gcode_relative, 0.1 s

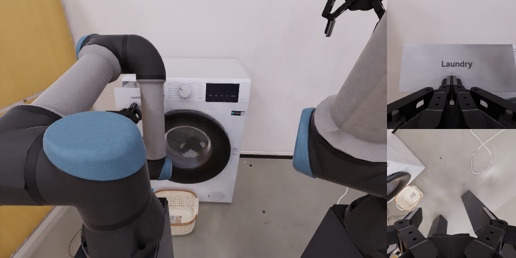R 337 -257 1063, 2 -1 -100, -67 -74 -1, 85. L 511 397 770, 98 0 19, 0 -100 0, 1. Camera -211 109 1114, 85 4 -52, 5 -100 0

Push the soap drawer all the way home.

T2 G91 G1 X12.0 Y0.0 Z-0.1 A0.0 B0.0 C0.0 S0.0
